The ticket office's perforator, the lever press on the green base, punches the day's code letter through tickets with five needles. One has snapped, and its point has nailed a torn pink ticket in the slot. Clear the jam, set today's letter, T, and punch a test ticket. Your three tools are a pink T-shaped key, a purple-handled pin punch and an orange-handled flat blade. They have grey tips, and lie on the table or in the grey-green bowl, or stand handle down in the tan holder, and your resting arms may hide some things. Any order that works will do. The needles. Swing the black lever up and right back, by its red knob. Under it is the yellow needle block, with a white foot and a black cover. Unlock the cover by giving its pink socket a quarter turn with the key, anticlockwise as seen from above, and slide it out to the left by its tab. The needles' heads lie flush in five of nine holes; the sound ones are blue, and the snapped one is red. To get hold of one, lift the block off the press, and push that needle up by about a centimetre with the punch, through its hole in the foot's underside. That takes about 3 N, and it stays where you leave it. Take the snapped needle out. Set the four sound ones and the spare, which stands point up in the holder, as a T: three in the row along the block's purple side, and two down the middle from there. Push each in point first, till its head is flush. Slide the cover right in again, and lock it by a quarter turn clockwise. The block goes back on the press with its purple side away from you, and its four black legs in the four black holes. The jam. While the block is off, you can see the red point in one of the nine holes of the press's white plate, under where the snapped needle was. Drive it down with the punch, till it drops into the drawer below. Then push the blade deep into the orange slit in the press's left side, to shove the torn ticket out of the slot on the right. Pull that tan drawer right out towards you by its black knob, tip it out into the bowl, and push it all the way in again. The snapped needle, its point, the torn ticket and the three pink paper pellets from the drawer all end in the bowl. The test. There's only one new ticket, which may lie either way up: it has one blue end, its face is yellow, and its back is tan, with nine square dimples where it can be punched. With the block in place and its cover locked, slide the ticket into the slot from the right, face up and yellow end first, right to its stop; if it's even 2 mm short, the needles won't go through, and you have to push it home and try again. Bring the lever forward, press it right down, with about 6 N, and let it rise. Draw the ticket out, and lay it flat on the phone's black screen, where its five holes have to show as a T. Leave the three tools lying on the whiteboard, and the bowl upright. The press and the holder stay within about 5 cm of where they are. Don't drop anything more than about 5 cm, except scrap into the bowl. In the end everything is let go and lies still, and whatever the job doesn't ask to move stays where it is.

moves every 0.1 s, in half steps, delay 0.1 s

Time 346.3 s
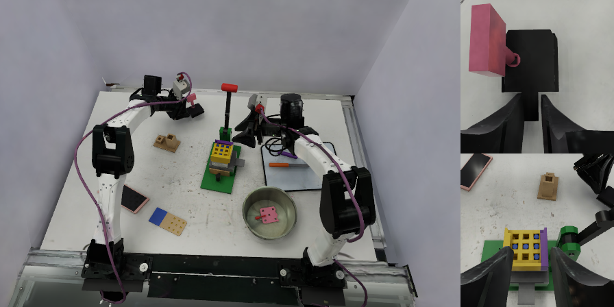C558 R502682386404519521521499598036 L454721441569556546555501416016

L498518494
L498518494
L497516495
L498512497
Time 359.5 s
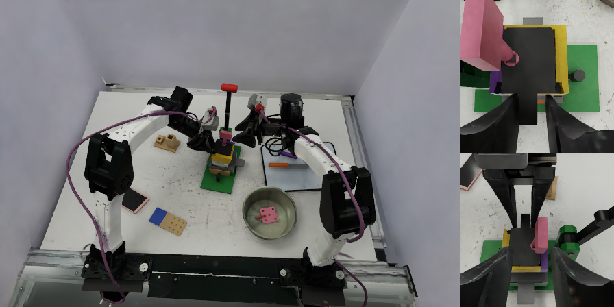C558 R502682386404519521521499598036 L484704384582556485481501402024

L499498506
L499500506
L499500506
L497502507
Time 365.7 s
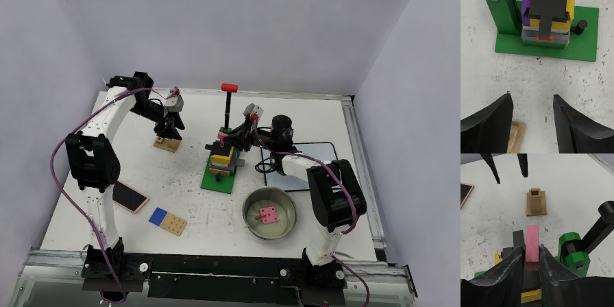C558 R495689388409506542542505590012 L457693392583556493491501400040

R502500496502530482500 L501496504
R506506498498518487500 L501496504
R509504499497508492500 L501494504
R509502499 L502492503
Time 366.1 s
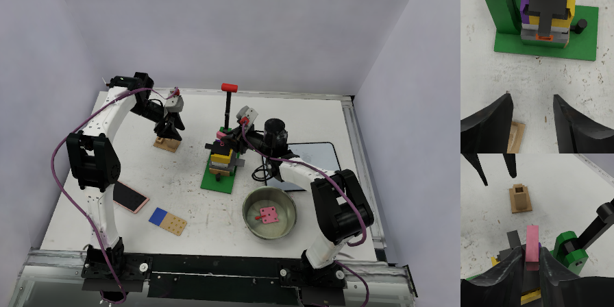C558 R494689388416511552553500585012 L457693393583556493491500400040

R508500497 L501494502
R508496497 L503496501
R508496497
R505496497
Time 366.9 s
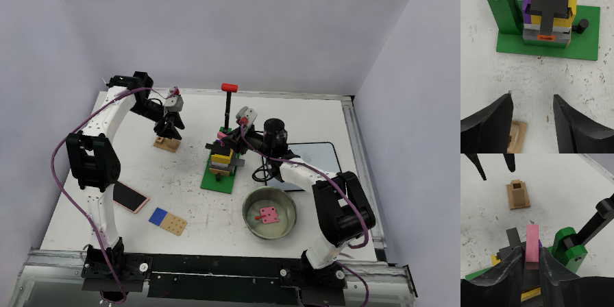C558 R494689387416513553554499584012 L457693393583555493491501400040

hold
R499500498499506503500
R499498498499516503500
R501498497499530503500
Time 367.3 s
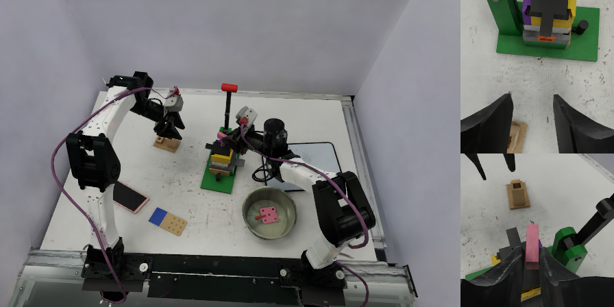C558 R494689387417513554554499584012 L457693393583555493491501400040

R501496502499544503500
R501496504499554503500
R502496506499558506500
R503498508499560506500
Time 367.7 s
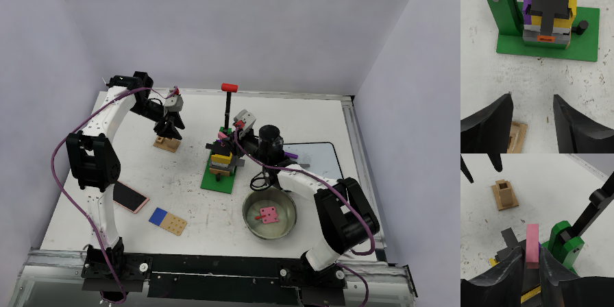C558 R494689386430515570570497571012 L457693393583555493491501400040

R505498508500560507500
R507498507500562507500
R510496508498564508500
R513496508500550507500
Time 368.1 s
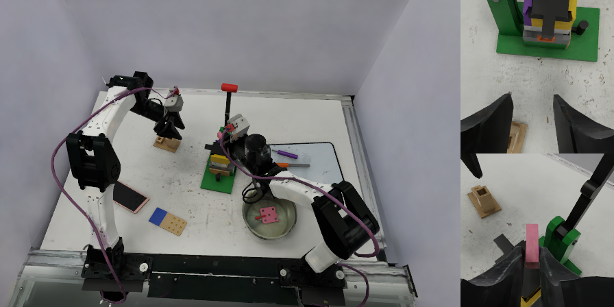C558 R493689385449515585585496552013 L457693393583555493491501400040

R514498510498536508506
R513498513500522507500
R512498514500518507500
R509498513502516506500
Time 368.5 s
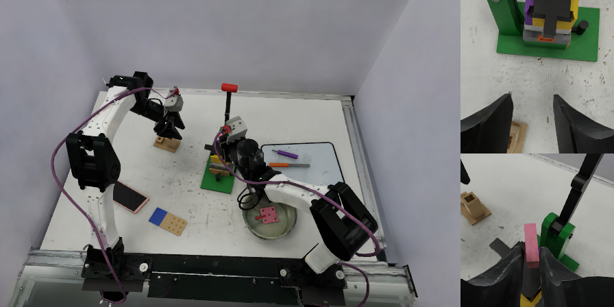C558 R494689385456514589589498545013 L457693393583555493491502400040

R508498512501514504500
R508498512501514504500
R508498512502510503500
R504494509502508503500
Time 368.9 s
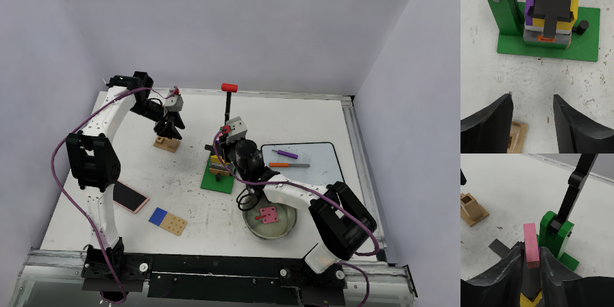C558 R494689385460515590591499541014 L458693393583555493491502400040

R503492508
R502490506
R501490504
R501490504
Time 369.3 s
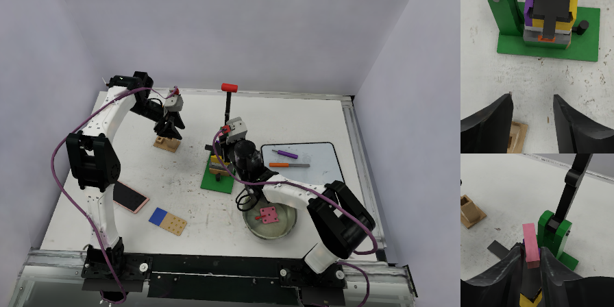C558 R494690385461514591592500539014 L458693393583555493491502400040

R499492503
R499492503
R499494503
R499494503
R498496501
R498496501
R498496501
R498496501
R498496501
R498496501
R498496501
R500496500
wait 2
R500496500500490500500 L522516490499504503500
R500498500500484500500 L545534480499508503500
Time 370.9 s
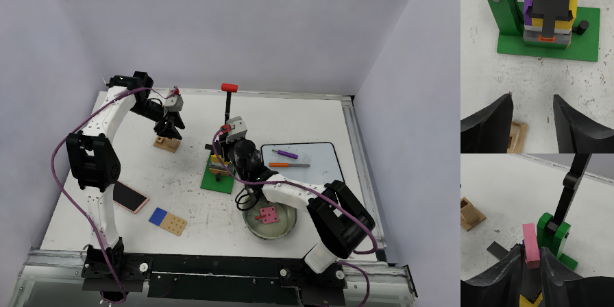C558 R494689386462514591592500539014 L458693393583555493491502400040

R499496498500482500500 L545532480499508503500
R499498498502478499500 L552528480502510503460
R499498496502476499500 L549514487507510503460
R501498494502474499500 L543516489507508503474
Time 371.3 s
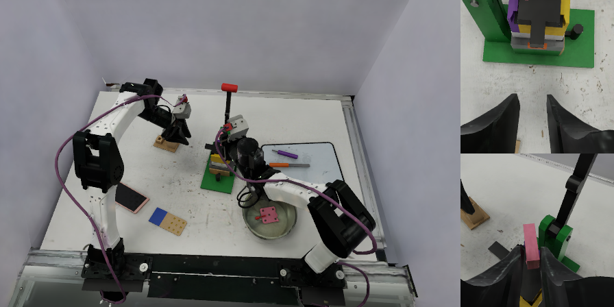C558 R494689387455513589589501545014 L464700390583555487486499401000

R502502492501474497500 L538516489505508504500
R502502492502478496500 L531510492505506504500
R502504489501476494500 L524506496505504504500
R502504489501476494500 L519508497
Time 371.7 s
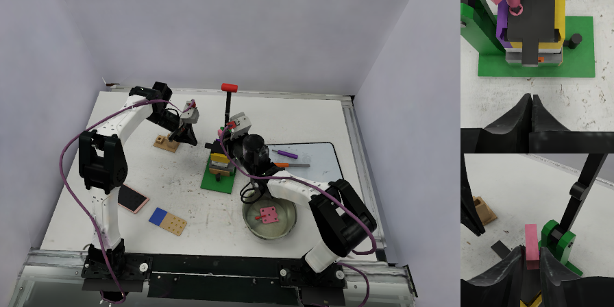C558 R494688388448512585585502552013 L469702388582555485482500402000

R504504488501474494500 L518510495
R503504486503474493500 L520510494
R501504487503476493500 L521508496
R501504487503480493500 L516502499
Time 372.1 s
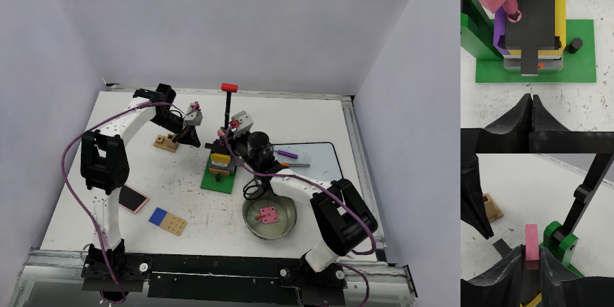C558 R494688388441512580580503559013 L472704387582555484481499402000

R501504487503470493500 L510498501
R502504489503460493500 L504496502
R503504491504452495500
R498502489504446495500
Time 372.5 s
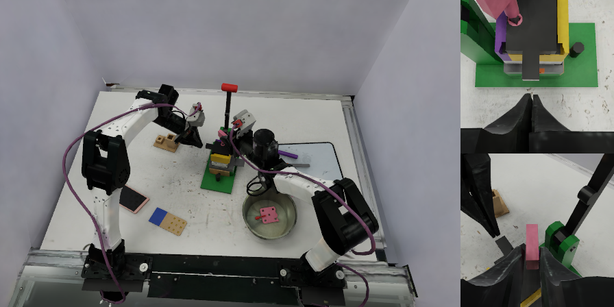C558 R495688388432512572573503569012 L473704387582555484481499402000

R495504489506458494500
R494504487504470492500
R495504484503480493500 L501496497
R497502488503486493500 L499494498
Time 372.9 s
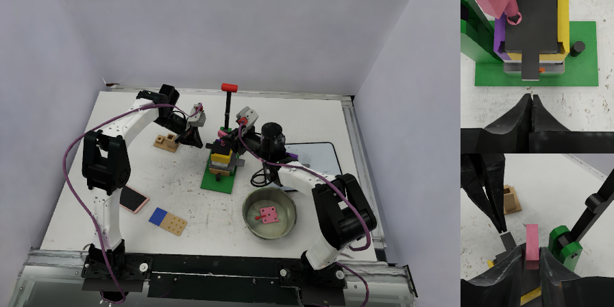C558 R495688388422512562563502578012 L473705387581556484481499402000

R498502489502490496500 L499492498
R499502491502490496500 L500492500
R499502491501492497500 L500494500
R498502494499494498500
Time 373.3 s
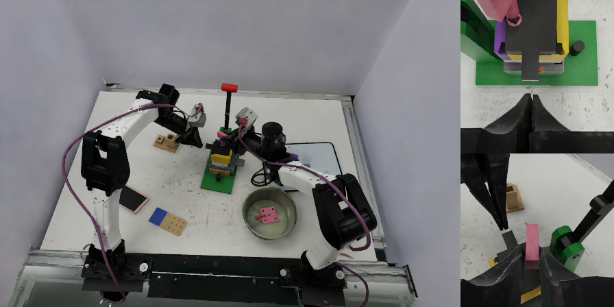C558 R494688387420512559560500580012 L473704387581557485482501402000

R499502496
R499502496
R499502496
hold
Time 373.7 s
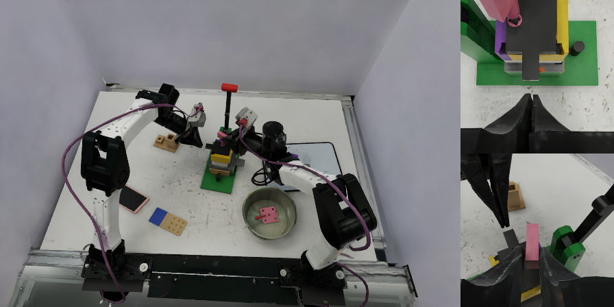C558 R495688387420513558559499581012 L473704387581557485482501402000

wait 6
L508502497
L514500496
L520500494497502499500
L524498494
L521498496
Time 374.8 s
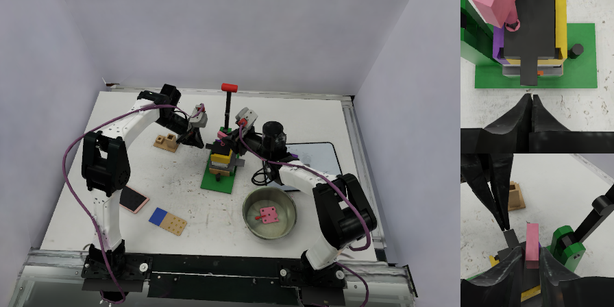C558 R495689387420513558559499581012 L475704386581557484481500402000

L513498501
L508498504
R499500498498508501500 L506498506
R499500498498516501500 L506498506
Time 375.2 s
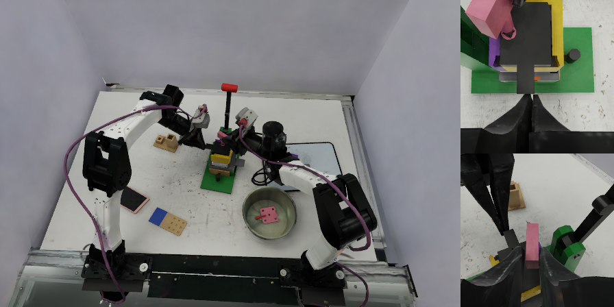C558 R495689387420513558559499581012 L476704385581557483481499402000

R499500498498528501500 L506498506
R502500499500540500500 L505498504
R503500501500548500500 L505498504
R503500501501552502500 L503498505
